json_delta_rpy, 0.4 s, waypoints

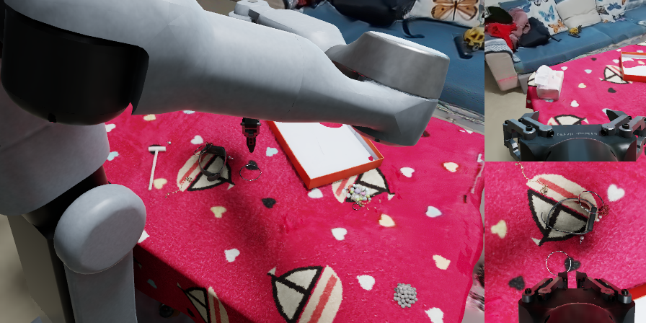R 396 -60 64, 0 0 -100, 76 65 0, 13. L 302 355 241, 79 -18 -58, -25 -97 -4, 102. Camera -142 -528 780, 50 46 -73, 67 -74 0

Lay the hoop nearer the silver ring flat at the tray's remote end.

{"right": {"position": {"x": 1.3, "y": 0.5, "z": -55.3}, "rotation": {"roll": 0.1, "pitch": 0.0, "yaw": 0.0}}}
